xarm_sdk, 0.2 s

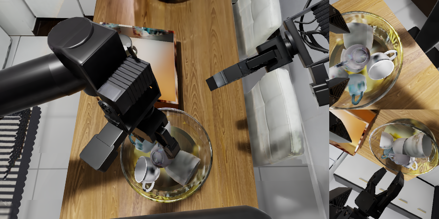R 390 -107 257, -17 81 -56, -48 43 77, 81. L 276 18 146, -17 -19 -97, 56 79 -25, 80. Camera 146 8 714, 37 -1 -93, -1 -100 1
right.set_servo_cartesian([390.5, -106.8, 257.1, 126.2, 18.4, -155.0])
right.set_gripper_position(671)
left.set_servo_cartesian([276.2, 17.9, 145.5, -165.3, -1.7, 144.5])
left.set_gripper_position(661)

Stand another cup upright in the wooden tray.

right.set_servo_cartesian([390.6, -106.6, 258.0, 126.0, 18.5, -155.1])
right.set_gripper_position(673)
left.set_servo_cartesian([275.6, 20.8, 143.4, -166.4, -8.4, 144.1])
left.set_gripper_position(670)
